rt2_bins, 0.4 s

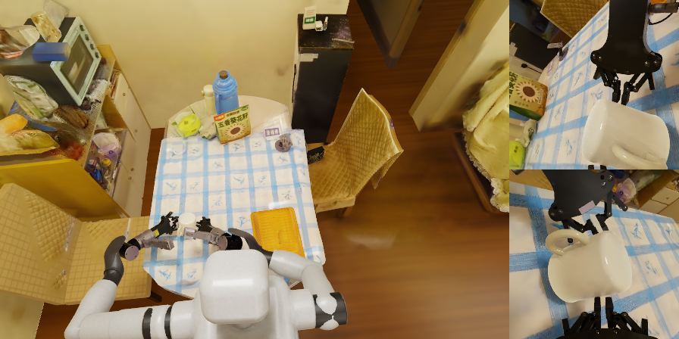R 434 203 77, 58 61 -55, 80 -30 52, 6. L 464 306 86, 64 -63 -43, -64 -14 -75, 7. Camera -94 -47 1373, 53 -2 -85, -7 -100 -3

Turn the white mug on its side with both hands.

0 120 119 126 144 201 140 227 119 119 127 143 200 140 229
